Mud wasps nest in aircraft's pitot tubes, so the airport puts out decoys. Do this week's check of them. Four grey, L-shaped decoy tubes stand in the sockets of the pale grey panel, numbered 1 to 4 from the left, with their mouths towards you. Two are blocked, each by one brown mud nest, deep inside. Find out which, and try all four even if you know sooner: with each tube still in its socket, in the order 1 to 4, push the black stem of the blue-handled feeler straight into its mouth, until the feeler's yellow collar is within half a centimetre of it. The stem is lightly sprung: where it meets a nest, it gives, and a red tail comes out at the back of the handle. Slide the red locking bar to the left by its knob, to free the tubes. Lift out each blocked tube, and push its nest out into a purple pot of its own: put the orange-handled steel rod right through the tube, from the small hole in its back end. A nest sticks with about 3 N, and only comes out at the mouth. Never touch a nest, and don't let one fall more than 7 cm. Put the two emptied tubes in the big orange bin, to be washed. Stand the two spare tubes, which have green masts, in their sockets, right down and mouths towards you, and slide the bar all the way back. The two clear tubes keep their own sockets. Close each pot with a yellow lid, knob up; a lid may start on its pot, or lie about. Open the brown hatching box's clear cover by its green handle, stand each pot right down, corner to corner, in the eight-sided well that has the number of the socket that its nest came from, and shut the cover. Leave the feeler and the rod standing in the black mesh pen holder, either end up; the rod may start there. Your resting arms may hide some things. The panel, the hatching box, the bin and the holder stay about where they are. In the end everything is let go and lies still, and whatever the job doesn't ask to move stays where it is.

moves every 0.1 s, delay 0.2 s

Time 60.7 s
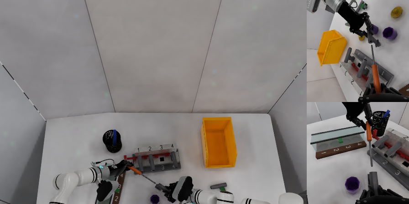C562 R510822317443577529547502588018e603733279 L472805339562569536446572456015e414744256

hold
Le504504499
Le504504499
L502502498
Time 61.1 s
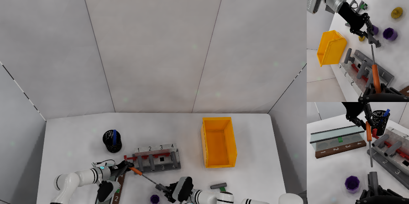C562 R510823317443577529547502588018e603734278 L473806339562569536446572456015e414745256

hold
hold
hold
hold
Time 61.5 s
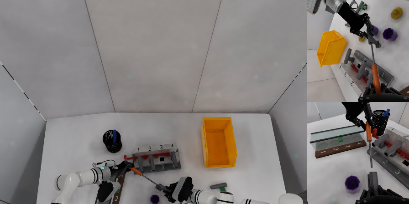C562 R510823317443577529547502588018e603734278 L473806338562569536446572456015e415745256

hold
hold
L503502499
L507504498
L510504496
